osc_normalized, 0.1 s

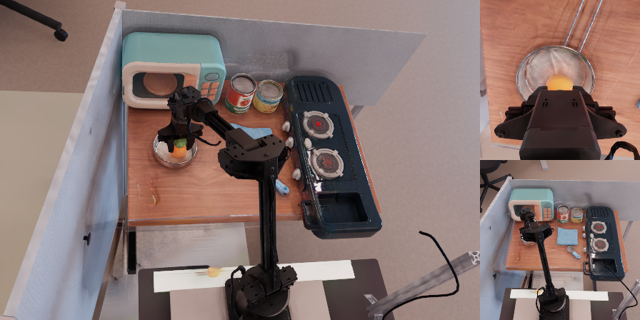R 351 123 44, -6 -2 -100, 16 -99 1, 33. Camera -197 246 890, 50 -25 -83, -14 -97 21

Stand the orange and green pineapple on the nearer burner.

[-0.025, -0.075, 0.085, -0.002, 0.016, -0.035, 0.45]
